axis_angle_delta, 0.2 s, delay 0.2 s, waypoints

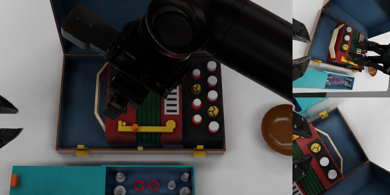R 439 64 120, 11 24 -96, 87 -50 -2, 35. L 380 241 156, 24 -67 -70, -95 -32 -1, 30. Camera 159 0 861, 36 2 -93, 3 -100 -1

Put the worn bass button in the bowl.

right position: 0.7 0.4 -0.3; rotation: -0.95 -0.18 -0.24 2.1
left position: -0.2 0.4 0.0; rotation: -0.95 0.12 0.30 1.6; gripper: 3.0
